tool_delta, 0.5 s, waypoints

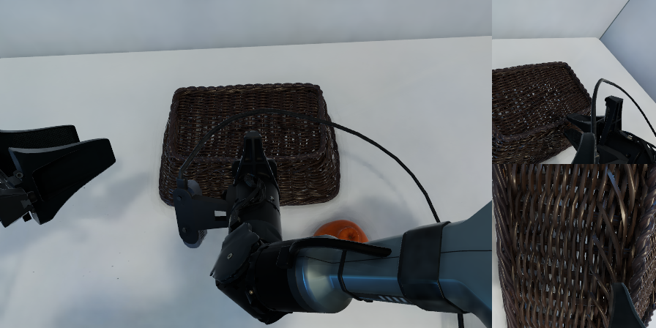R -7 500 286, 0 55 84, -1 -84 55, 26. L -155 293 194, 73 31 61, 66 -52 -54, 75. Camera 611, -3 86 51, 100 4 0

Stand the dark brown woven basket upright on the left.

R504493527500502500501 L500500500500500500501
